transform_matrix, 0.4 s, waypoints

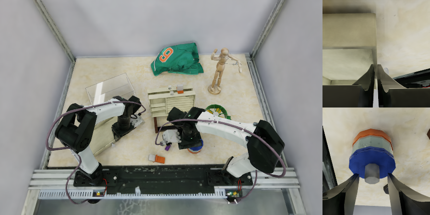R 152 -152 78, 0 0 -100, 98 17 0, 44. L 190 224 21, -14 18 -97, -79 -62 1, 4. Camera -165 -23 952, 50 2 -87, 0 -100 -3
right matrix: -0.174 0.985 0.004 0.152 0.985 0.174 0.005 -0.152 0.004 0.004 -1.000 0.078; gripper: 0.044
left matrix: 0.598 -0.788 -0.145 0.190 -0.768 -0.615 0.177 0.224 -0.229 0.005 -0.973 0.021; gripper: 0.004

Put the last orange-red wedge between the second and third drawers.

right matrix: -0.050 0.999 -0.006 0.137 0.998 0.050 -0.049 -0.120 -0.048 -0.008 -0.999 0.114
left matrix: 0.597 -0.787 -0.154 0.191 -0.767 -0.616 0.180 0.223 -0.236 0.010 -0.972 0.021; gripper: 0.000
